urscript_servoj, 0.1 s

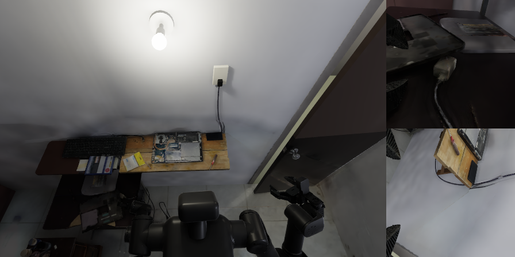R joints 22 -25 -70 -151 4 75 97, 273 -438 137, 74 34 -58, 41 -91 -1, 95. L joints -6 17 -3 -50 -13 40 28, 304 581 -391, 27 77 -58, -6 -59 -81, 50. Camera -91 2 1206, 56 0 -83, -3 -100 -2
servoj([0.3784, -0.4381, -1.2150, -2.6299, 0.0765, 1.3067, 1.6843]) # right
rq_move(0) # right
servoj([-0.0995, 0.2883, -0.0476, -0.8809, -0.2204, 0.6944, 0.4961]) # left
rq_move(121) # left

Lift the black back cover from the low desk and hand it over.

servoj([-0.1436, 0.2970, -0.0530, -0.7942, -0.2194, 0.6492, 0.4950]) # left
